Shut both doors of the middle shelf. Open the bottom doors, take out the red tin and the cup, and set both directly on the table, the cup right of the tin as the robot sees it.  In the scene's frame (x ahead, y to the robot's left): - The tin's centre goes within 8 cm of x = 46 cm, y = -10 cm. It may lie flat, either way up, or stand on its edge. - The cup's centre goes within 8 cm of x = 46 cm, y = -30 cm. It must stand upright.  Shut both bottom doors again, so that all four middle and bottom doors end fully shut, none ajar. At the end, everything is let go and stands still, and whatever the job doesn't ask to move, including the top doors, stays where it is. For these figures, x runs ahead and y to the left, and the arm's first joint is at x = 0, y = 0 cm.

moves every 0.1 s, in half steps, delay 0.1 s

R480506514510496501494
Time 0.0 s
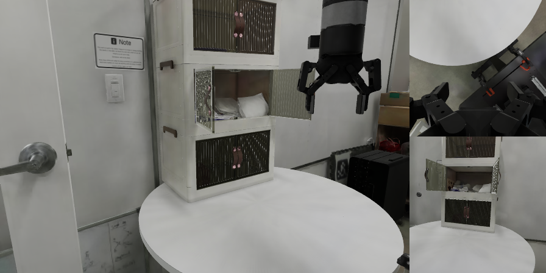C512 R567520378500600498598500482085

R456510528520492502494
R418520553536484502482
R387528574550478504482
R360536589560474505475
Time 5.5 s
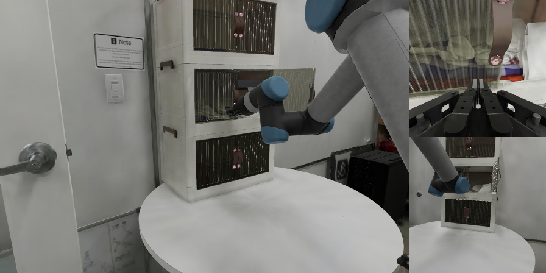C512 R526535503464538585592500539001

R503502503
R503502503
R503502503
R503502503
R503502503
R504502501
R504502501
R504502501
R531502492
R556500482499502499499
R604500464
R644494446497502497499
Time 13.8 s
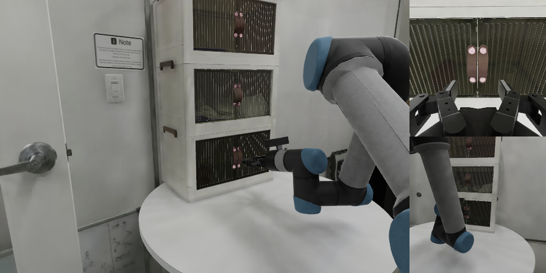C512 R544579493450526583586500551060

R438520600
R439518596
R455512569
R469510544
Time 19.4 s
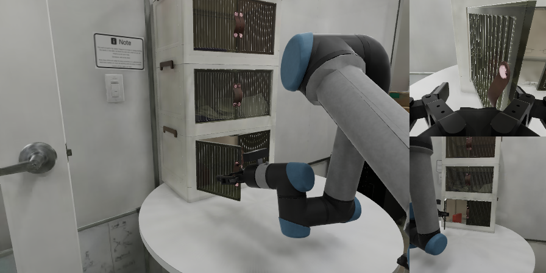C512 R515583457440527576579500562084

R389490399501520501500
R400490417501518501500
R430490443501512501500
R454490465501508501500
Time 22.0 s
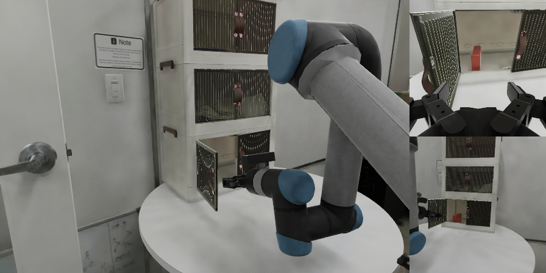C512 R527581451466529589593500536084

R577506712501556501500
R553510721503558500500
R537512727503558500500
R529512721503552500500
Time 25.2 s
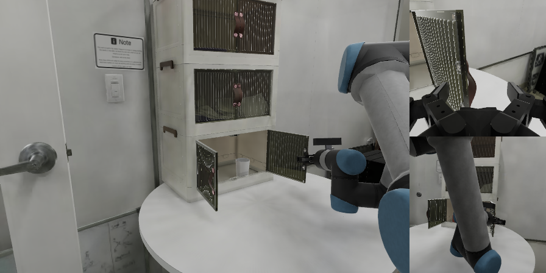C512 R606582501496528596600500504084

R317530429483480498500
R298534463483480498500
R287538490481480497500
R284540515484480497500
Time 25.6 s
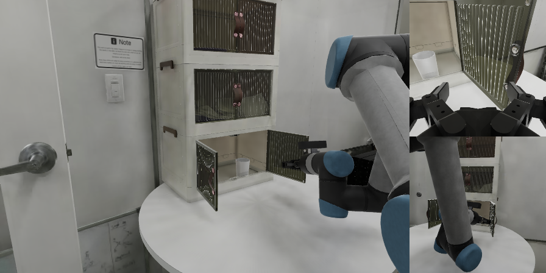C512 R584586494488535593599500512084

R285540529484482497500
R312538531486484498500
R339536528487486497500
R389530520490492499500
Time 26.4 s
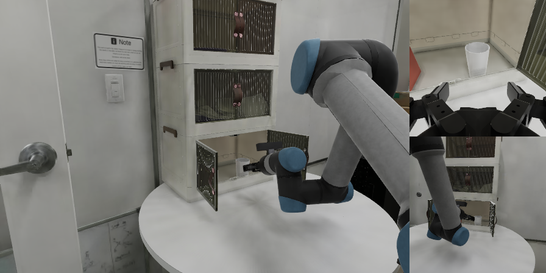C512 R552590499480542589598500522084

R496512499
R499512499
R500508500
R500506500
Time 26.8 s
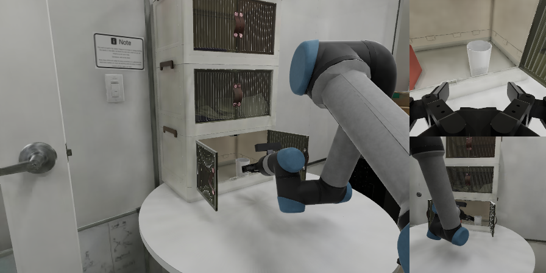C512 R551592499480543588597500522084

hold
hold
hold
hold
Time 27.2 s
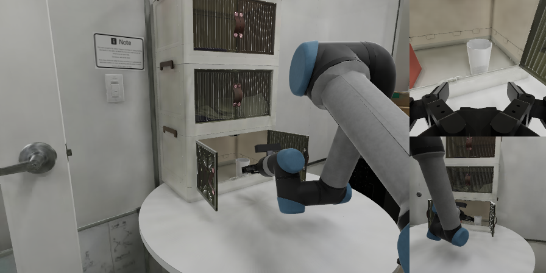C512 R551592499480543588597500522084

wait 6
R496502526
R492506552
R484514593499502499500
R478524625496502499500
R473530642
R472532649
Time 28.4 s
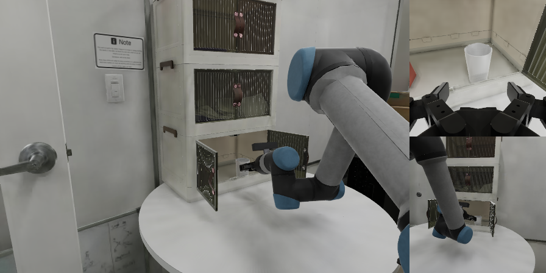C512 R549593510480543588598500522084

R472532643
R473532636500502500500
R473530621
R477528608503502500500
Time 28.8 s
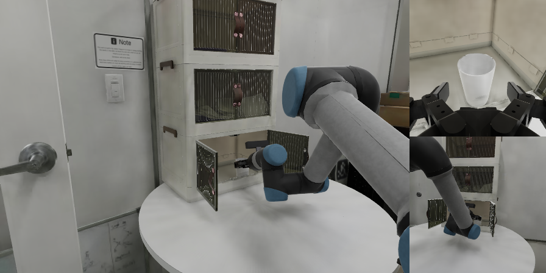C512 R546596528481543588598500521084

R482522575
R489516549
R493512526500500500460
R495510512500500500460
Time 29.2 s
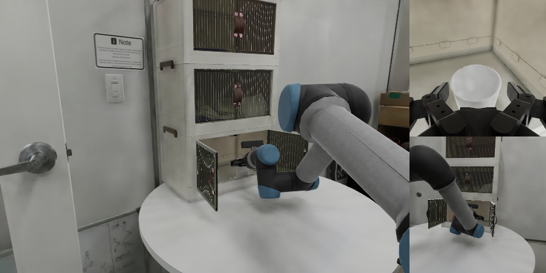C512 R544598536482542589598500521084

R498508506499500501460
R499508501
R500490494509500502460
R501472487519500503460
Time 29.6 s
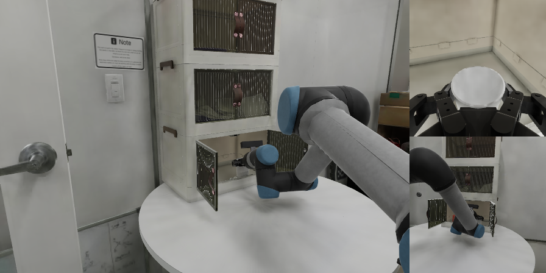C512 R544599537481542589598500520061

R502442483527498505460
R503418481534498506460
R503412481532498507490
R505408486529500507490
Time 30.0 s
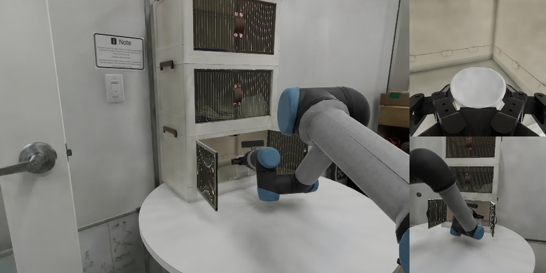C512 R544593536480532593598500521060

R505426491520500504490
R505444494513500503490
R505460497509500502490
R506472500
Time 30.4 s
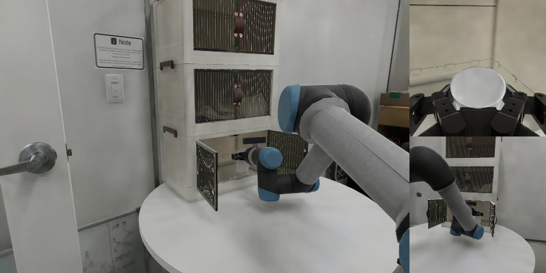C512 R544586534479525595598500521060

R506478500
R504480501
R504484501
R504488501
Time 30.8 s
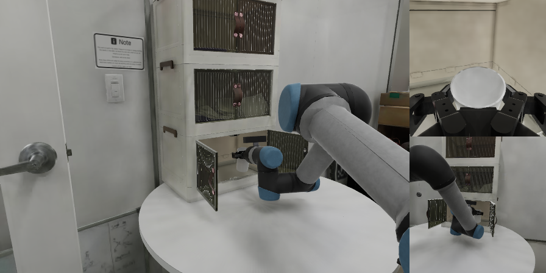C512 R544584534479523595598500521060

R503494500
R501498501
hold
hold
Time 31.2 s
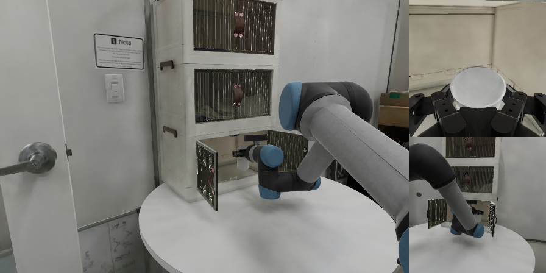C512 R544583534479523595598500521060

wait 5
R499504499
R499504499
R511502472494504498490
R521498446489506498490
R542492404480512496490
R561482370474518496490
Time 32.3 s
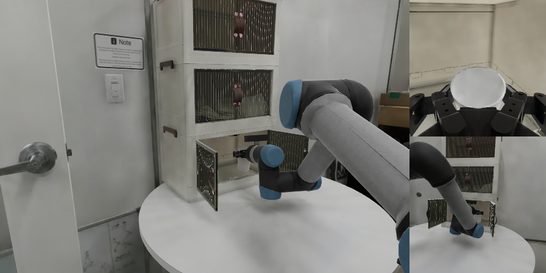C512 R545584532481525595598500520060

R591482348474532496490
R618486337477544499490
R642494337483558501490
R659500342489568501490
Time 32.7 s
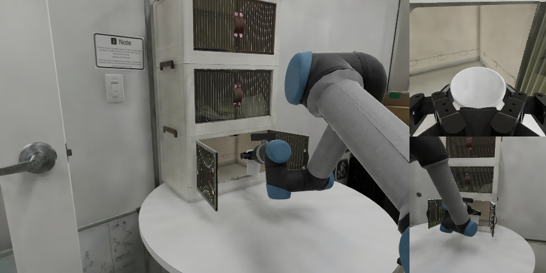C512 R555583516492535593600500509060

R671504346493576502490
R676506349496580502490
R678508350496580502490
R678508350499582501490
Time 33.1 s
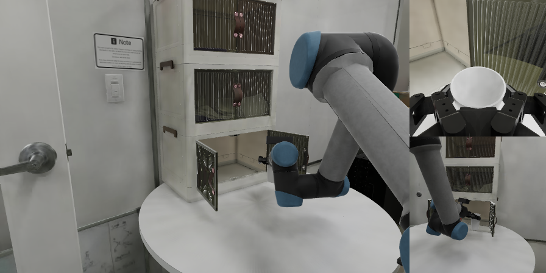C512 R574585497519540590598500479060

R676510349499582501490
R678510350499582501490
R678510350499582501490
R678510350499582501490
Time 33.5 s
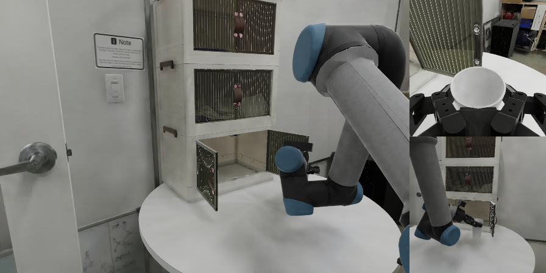C512 R598587478551542575583500444060

R666518358497576500490
R653526366497570500490
R618540394499554499490
R587552420500538500490
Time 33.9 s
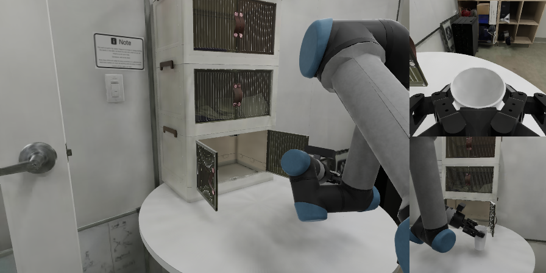C512 R615590463569543558564500423060

R557562444500524500490
R537568461500512500490
R523554475500506500490
R512538484
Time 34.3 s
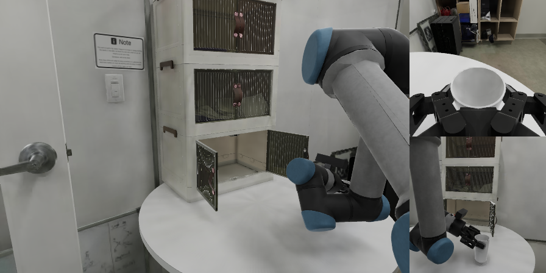C512 R624597455576543549554500416060

R506522490
R505512494
R503506497
R503502497
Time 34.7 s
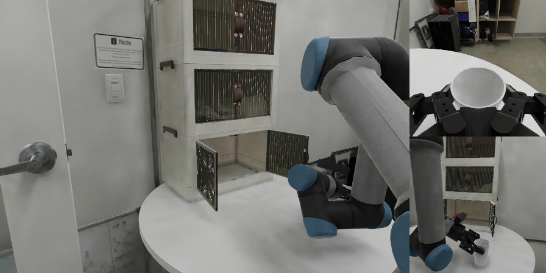C512 R624600454576543549554500416060

hold
hold
hold
R501500499500500500525
R500500500500500500525
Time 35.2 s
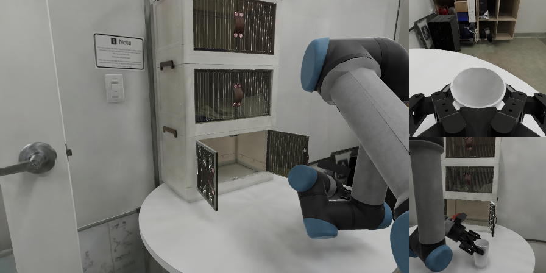C512 R625600454576543549554500416060

R490472496500500500525
R480444493500500500525
R461412490500498500521
R444388491500494500506
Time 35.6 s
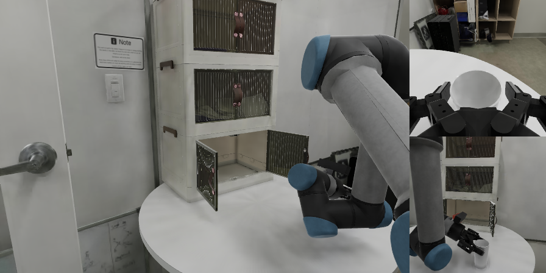C512 R624597453576543548554500416085

R415396502499480501500
R392410517497468503500
R355436537496446504500
R325458553495430506500
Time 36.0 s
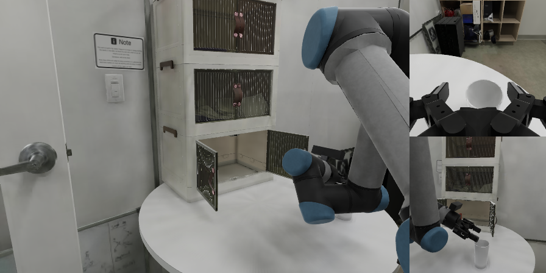C512 R614586454572544554561499420085

R300474566493416505500
R285482571492408506500
R279488574493404505500
R278490576495400506500
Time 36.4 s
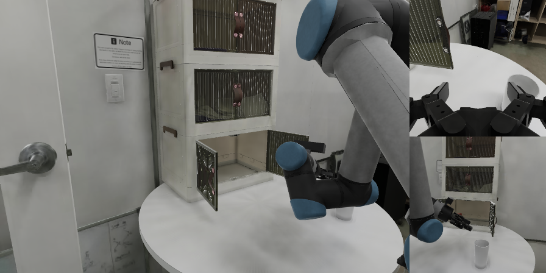C512 R591584461548548573584498446085

R281496573496400504500
R285500571496400504500
R292508567497400503492
R297516563499400501492
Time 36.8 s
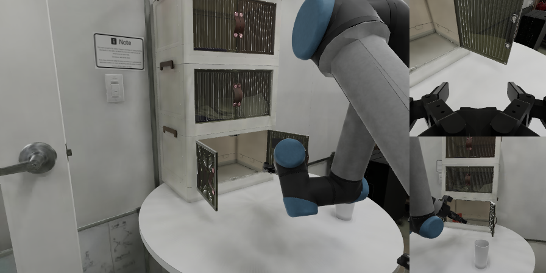C512 R566584471514551585599499484085

R301522562499400501488
R305526560500400500489
R309530558500400500492
R315530555500402500493
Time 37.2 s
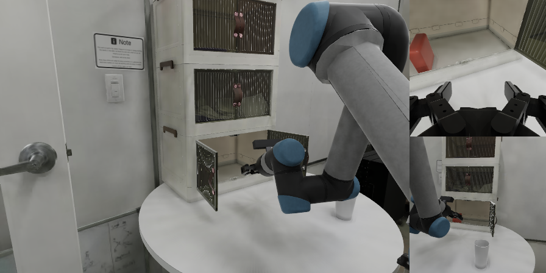C512 R542587478479551583597500525073

R340526548500414500495
R364522540500426500495
R407514527500448500500
R440508516500468500500
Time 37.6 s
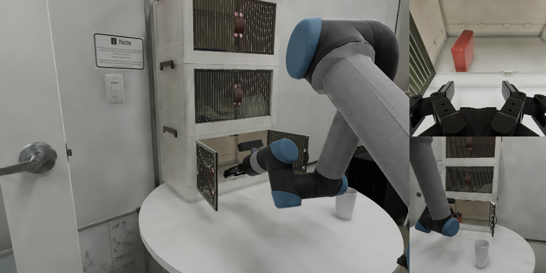C512 R524590484452552571582500557069

R467504511500482500500
R482502505499492501500
R490502502
R494502500
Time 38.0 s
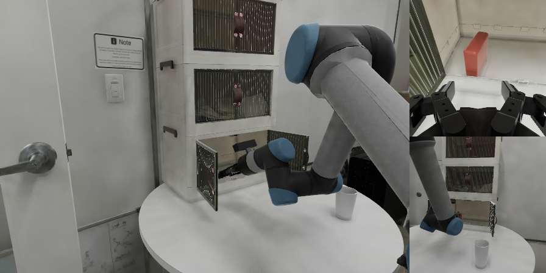C512 R520591485447552567578500562068

hold
hold
hold
hold
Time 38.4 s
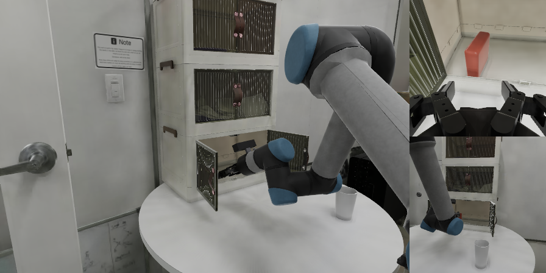C512 R519591485446552567578501563068

hold
R485506516503500500500
R474514533506500502500
R450524560509502505500
R433532579512502508500
R422536591512502508500
R418536596512502508500
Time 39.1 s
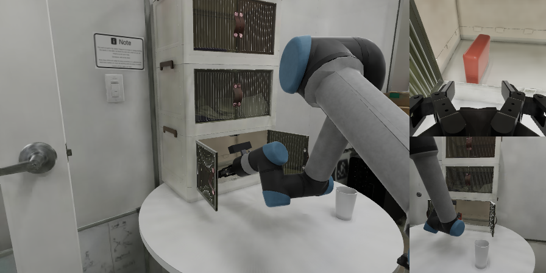C512 R515594491446549568578500562068

R419532594509500505500
R423528590506500505500
R431524581504500504500
R438520573
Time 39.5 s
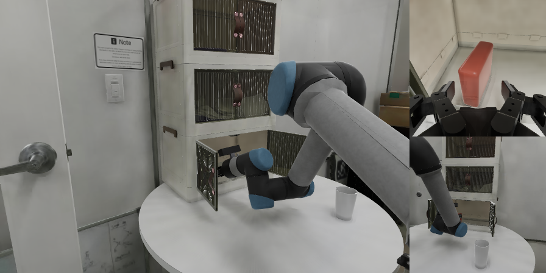C512 R504598504444544570578500562068

R456514552
R471508533
R484504518501500501460
R491502508501500501460
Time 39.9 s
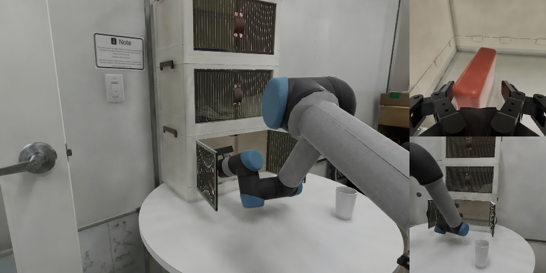C512 R499600510444543571579500562068

R495502503501500501460
hold
R497500500501500499460
R499500499501500499460
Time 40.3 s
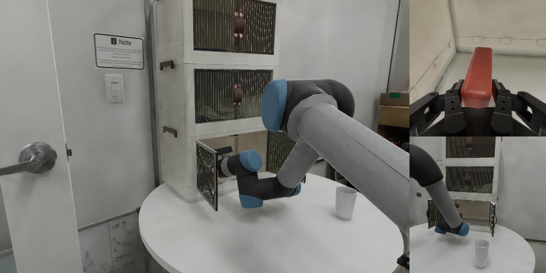C512 R499600511444543571579500562033

R500498500500500500467
R500498500500500500467
R500480500503500503467
R500460500506500505490
R501434499510500509490
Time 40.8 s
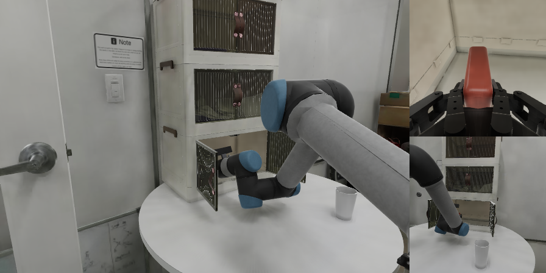C512 R499600511444542571579500562033

R501408499516500512490
R504402498519500514490
R506402500519500514490
R506424500516500512490
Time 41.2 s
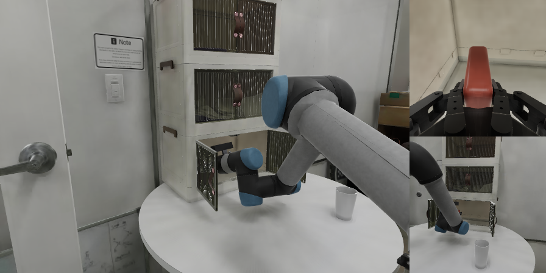C512 R498591510442535573578500562033

R504446501510500509490
R506464502506500505490
R506474502
R506480502
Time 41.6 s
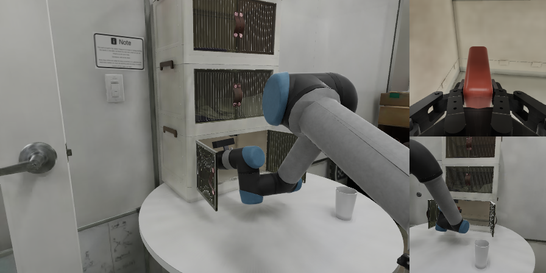C512 R498586510441531575578500562033

R504482504
R504486504
R503490503
R503494503
